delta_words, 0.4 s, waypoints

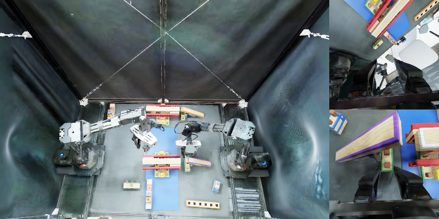R 148 1188 270, -1 77 -64, -100 -1 1, 31. L -109 943 244, -4 89 -45, 73 -28 -62, 45. Camera 1233, 1 89 45, 100 -1 0

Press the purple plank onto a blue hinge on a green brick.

R left 1 down 1 near 3 tipnear 1 tipright 1 close 31 L tipaway 0 open 1
